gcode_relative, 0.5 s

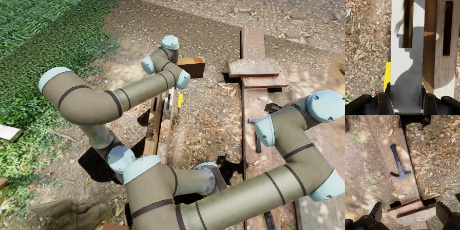R 376 -303 431, 49 1 -87, -2 100 0, 88. L 495 234 201, 2 1 -100, -33 94 0, 44. Camera -155 -88 1074, 47 23 -85, 43 -90 0

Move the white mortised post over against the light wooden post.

T1 G91 G1 X0.0 Y0.0 Z0.0 A0.0 B0.0 C0.0 S87.6
T2 G91 G1 X2.3 Y5.3 Z-24.8 A-0.8 B1.5 C0.1 S3.6
